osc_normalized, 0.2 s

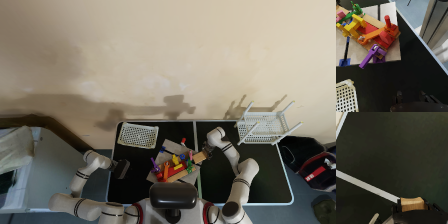R 372 -228 101, 0 1 -100, -90 -44 0, 52. L 243 264 152, 1 -34 -94, -88 44 -17, 43. Camera -12 21 1329, 50 0 -87, 0 -100 0

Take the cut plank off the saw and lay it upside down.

[0.009, -0.024, 0.003, 0.000, 0.000, 0.000, 0.65, 0.000, 0.000, 0.000, 0.000, 0.000, 0.000, -0.36]
